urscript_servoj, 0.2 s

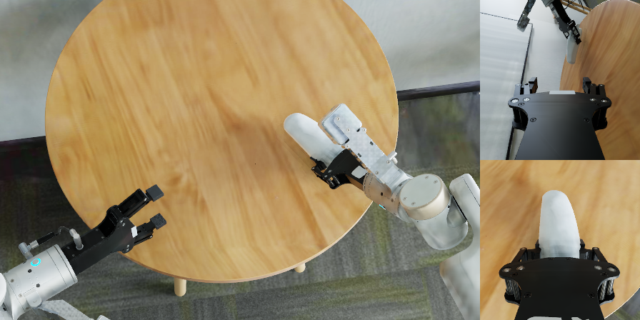R joints 21 19 -24 -82 -2 41 25, 549 -132 38, 62 35 -70, 61 -78 14, 42. L joints -27 58 61 -83 39 -32 20, 448 141 133, 53 -83 -19, -25 5 -97, 68. Camera 178 40 1056, 34 -3 -94, -8 -100 0
servoj([0.3588, 0.3247, -0.4265, -1.4322, -0.0305, 0.7076, 0.4352]) # right
rq_move(100) # right
servoj([-0.4750, 1.0098, 1.0707, -1.4534, 0.6852, -0.5657, 0.3421]) # left
rq_move(5) # left

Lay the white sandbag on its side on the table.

servoj([0.3894, 0.2931, -0.4023, -1.3868, -0.0006, 0.7768, 0.4439]) # right
rq_move(170) # right
rq_move(0) # left
